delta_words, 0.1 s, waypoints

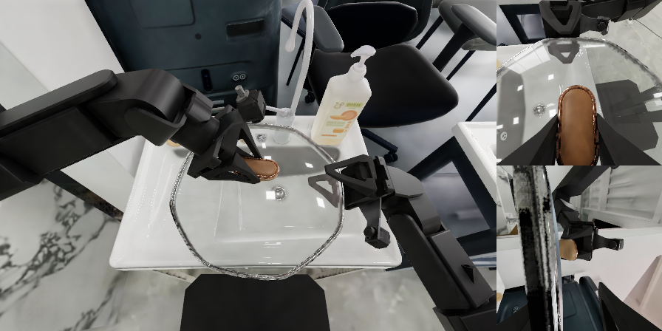R 124 328 172, -94 -35 1, 35 -94 -3, 44. L 9 308 176, 73 66 -17, -17 -7 -98, 36. Base. Camera 568, 0 86 51, 100 0 0

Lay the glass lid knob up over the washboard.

R right 1 down 2 away 2 tipnear 1 open 1 L right 0 close 36 B500500500
